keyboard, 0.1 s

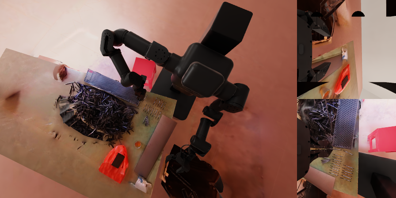R -73 1011 184, -10 98 -19, 96 4 -27, 3. L 180 1032 -390, -54 54 -65, -78 -3 62, 108. Camera 1186, 0 98 18, 100 0 0

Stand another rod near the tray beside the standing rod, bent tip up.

R> a5 r3 w1 k2 j1 x2
